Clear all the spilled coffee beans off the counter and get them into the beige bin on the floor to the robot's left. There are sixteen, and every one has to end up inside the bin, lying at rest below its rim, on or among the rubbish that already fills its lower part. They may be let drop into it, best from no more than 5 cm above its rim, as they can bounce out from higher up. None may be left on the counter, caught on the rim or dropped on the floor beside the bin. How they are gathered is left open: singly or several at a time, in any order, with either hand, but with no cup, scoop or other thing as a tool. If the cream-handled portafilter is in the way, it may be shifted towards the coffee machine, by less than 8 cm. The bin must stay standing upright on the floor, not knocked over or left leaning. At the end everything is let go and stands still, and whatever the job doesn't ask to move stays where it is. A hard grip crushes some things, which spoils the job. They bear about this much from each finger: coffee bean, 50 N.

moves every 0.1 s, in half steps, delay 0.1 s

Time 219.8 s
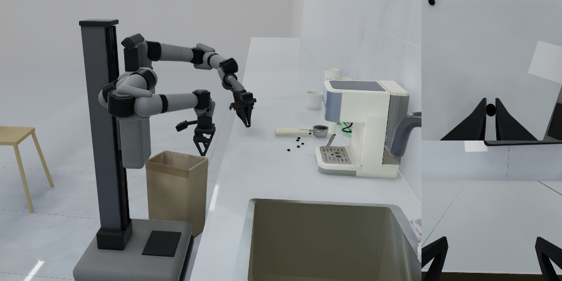C520 R493644630500600498514502599089e428582578 L532626652520587454403513482009e483568744

L340528647530514535500e403410574
L354518624522506534500e408430560
L382506587513502527500e424450544
L424498546504502516500e451472527
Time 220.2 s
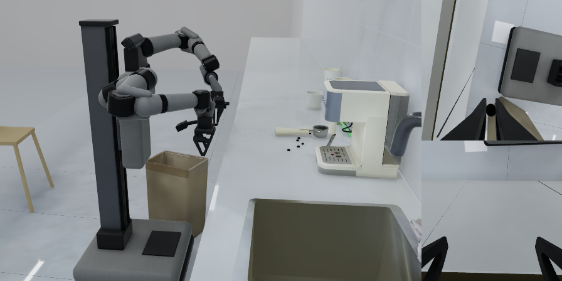C520 R493644630500600498514502599089e428582578 L502634680494596473401492492009e467552757

L467494513499502506500e477488512
L490496499
L496498496
L496498496
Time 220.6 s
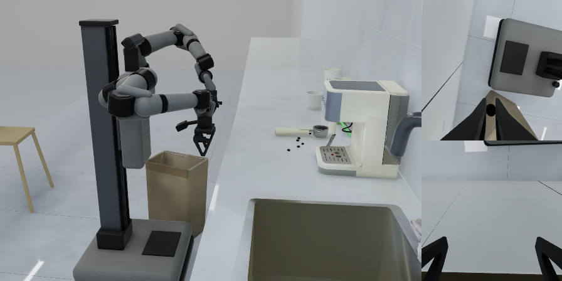C520 R493644630500600498514502599089e428582578 L496633684490596474401488492009e462549760

L496498496
L496498496
L496500498
hold
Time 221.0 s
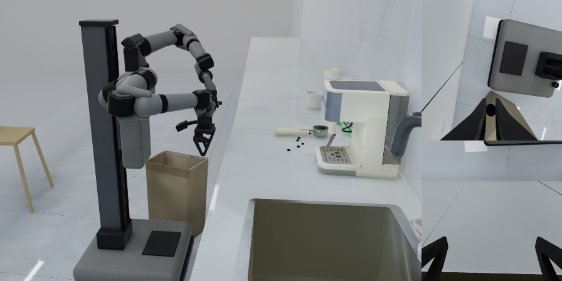C520 R493644630500600498514502599089e428582578 L495633683490596473401487492009e462549760

L496500498
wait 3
L508522515504496502500e508508499
L525584562515488506500e523532504
L536666631529480511500e539564510
L515742704546476517500e550598517
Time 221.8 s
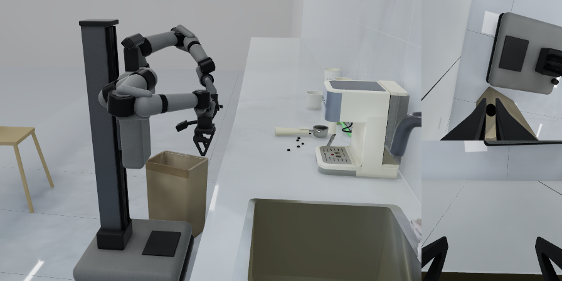C520 R493644630500600498514502599089e428582578 L497643691488597479402485487009e463552760

L492664638532486513500e533570511
L452672660538496516500e529580511
L418696718554508516500e527600511
L415662690546504517500e517584512
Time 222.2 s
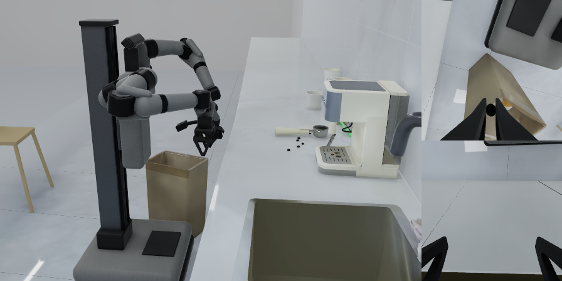C520 R493644630500600498514502599089e428582578 L495680726480598506405482476009e469567763

L374632680541512524500e507584513
L402606677540530514500e505582506
L367606713546532521500e497592510
L379562635529520523500e493566509
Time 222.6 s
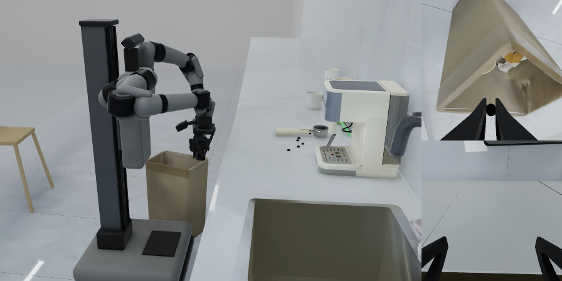C520 R493644630500600498514502599089e428582578 L471707768469587539405476480009e472583765

L472524541509512505500e500526500
L525504505501506494500
L518502498
L514502501
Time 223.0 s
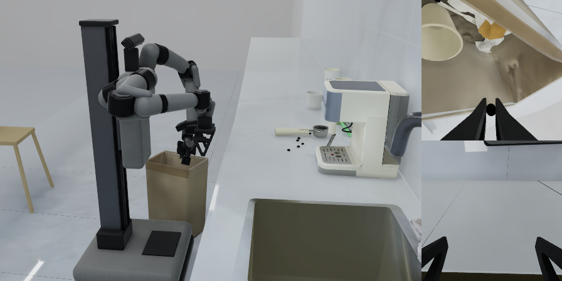C520 R493644630500600498514502599089e428582578 L459713779465580548406469483009e471591766

L512502501
L512502501
L510502501
L506502501
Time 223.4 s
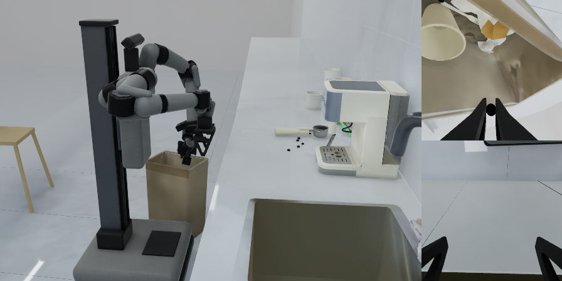C520 R493644630500600498514502599089e428582578 L460713779466581548406470484009e471591766

hold
hold
hold
hold
L500460500500500500516
